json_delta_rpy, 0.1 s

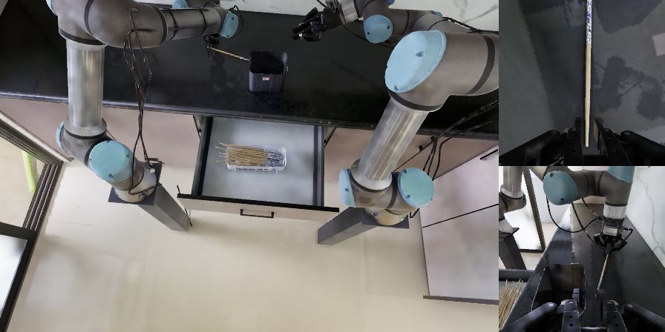R 554 -84 214, -4 82 -57, 100 5 0, 26. L 641 240 39, 0 0 -100, -96 28 0, 20. Camera -304 28 1054, 36 1 -93, 9 -100 2

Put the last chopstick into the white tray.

{"left": {"position": {"x": 0.0, "y": -0.5, "z": -1.4}}}
